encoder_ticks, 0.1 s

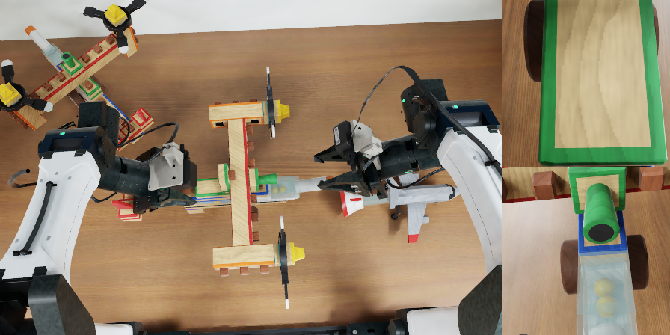R joints -1 90 73 -76 -62 -87, 266 -99 250, -3 89 -46, 99 -2 -10, 42. L joints 1 90 67 -68 45 91, 266 136 183, 0 -71 -70, -100 -1 1, 32. Camera 30 27 893, 36 -1 -93, -5 -100 -1
2041,3067,2878,1179,1340,1057,42,2059,3074,2811,1280,2560,3088,32

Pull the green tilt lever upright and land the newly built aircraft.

2071,3045,2824,1269,1278,1052,42,2059,3074,2811,1280,2560,3088,0
